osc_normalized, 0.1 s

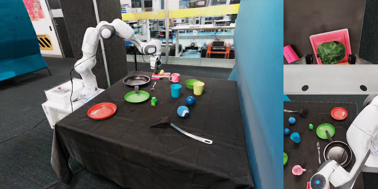R 471 419 62, 0 0 -100, 0 100 0, 67. Camera 1001 -917 548, -42 78 -46, 90 44 -7

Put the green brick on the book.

[0.039, -0.104, 0.096, 0.000, 0.000, 0.000, -0.64]
